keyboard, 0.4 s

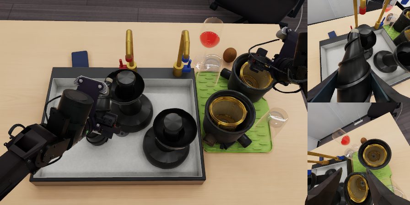R 317 616 482, -20 70 68, 91 39 -13, 57. L -128 638 337, 20 71 68, 95 3 -31, 65. Camera 853, 3 87 50, 100 -3 0

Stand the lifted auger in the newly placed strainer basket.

R> a89 r42 s29 q12 j12 L> d98 r24 w27 i12 e19 l6 x41
